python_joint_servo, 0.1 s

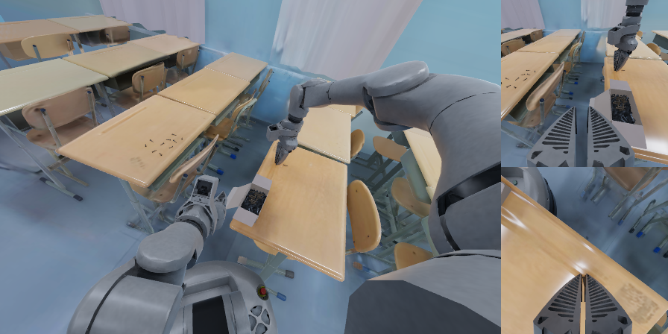R joints 44 -38 -135 -52 34 -5 60, 594 -379 15, 0 0 -100, 100 -1 0, 5. L joints 80 1 45 -154 27 74 -2, 384 -56 120, 73 -34 -60, -43 -90 0, 23. Base. Head -18 48. Camera 53 8 613, 63 -29 -72, -26 -95 17
right.servo_j([0.766, -0.658, -2.349, -0.914, 0.592, -0.084, 1.048])
right.gripper.move(0.005)
left.servo_j([1.396, 0.018, 0.778, -2.681, 0.477, 1.297, -0.041])
left.gripper.move(0.023)
base.move(0.000, 0.000, 0.000)
head.move(-0.312, 0.836)

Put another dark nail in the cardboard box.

right.servo_j([0.779, -0.662, -2.351, -0.927, 0.592, -0.088, 1.051])
right.gripper.move(0.000)
left.gripper.move(0.024)
base.move(0.000, 0.000, -0.001)
head.move(-0.311, 0.834)
